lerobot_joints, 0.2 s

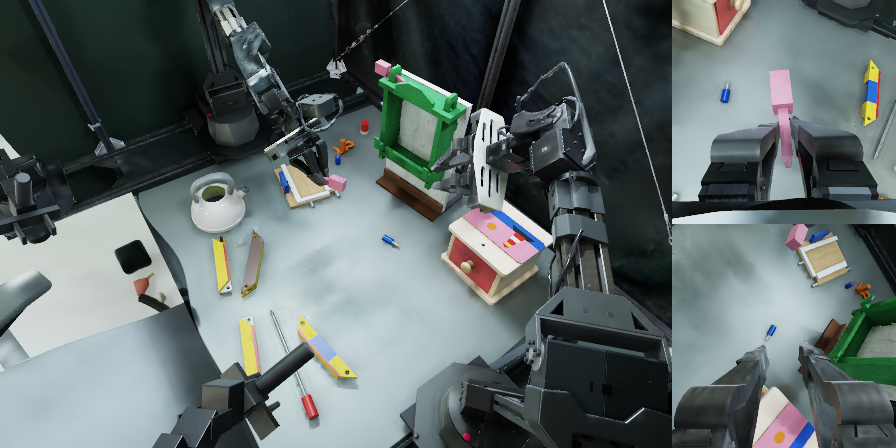R joints -46 -27 23 35 75 76, 114 -178 296, -17 61 -78, 61 68 40, 21. L joints -4 -6 26 29 28 -52, 11 14 196, 16 -71 -69, -91 -38 17, 7. Camera -311 -529 794, 35 55 -76, 84 -55 -1
{"right_j1.pos": -46.5, "right_j2.pos": -26.6, "right_j3.pos": 22.6, "right_j4.pos": 35.3, "right_j5.pos": 74.9, "right_j6.pos": 76.1, "right_grip.pos": 34, "left_j1.pos": -4.2, "left_j2.pos": -6.2, "left_j3.pos": 26.3, "left_j4.pos": 28.6, "left_j5.pos": 27.6, "left_j6.pos": -52.5, "left_grip.pos": 11}

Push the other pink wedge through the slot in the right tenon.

{"right_j1.pos": -43.8, "right_j2.pos": -24.2, "right_j3.pos": 26.2, "right_j4.pos": 44.2, "right_j5.pos": 71.5, "right_j6.pos": 74.9, "right_grip.pos": 42, "left_j1.pos": -4.2, "left_j2.pos": -5.8, "left_j3.pos": 26.3, "left_j4.pos": 28.6, "left_j5.pos": 27.6, "left_j6.pos": -52.3, "left_grip.pos": 0}
